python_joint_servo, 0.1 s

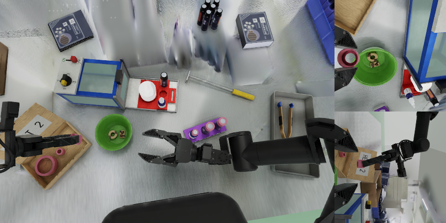R joints -60 -50 123 -112 -33 -44 -14, 249 73 219, 21 97 8, 98 -21 0, 58. L joints 75 74 69 -121 106 63 -7, 281 322 169, 21 -56 -80, -21 -83 52, 35. Camera 176 -2 830, 27 -1 -96, -5 -100 0
right.servo_j([-1.049, -0.872, 2.151, -1.955, -0.577, -0.760, -0.248])
right.gripper.move(0.058)
left.servo_j([1.302, 1.294, 1.196, -2.109, 1.855, 1.100, -0.116])
left.gripper.move(0.035)

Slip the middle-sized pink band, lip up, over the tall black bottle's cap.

left.servo_j([1.293, 1.310, 1.199, -2.059, 1.935, 1.120, -0.223])
left.gripper.move(0.024)
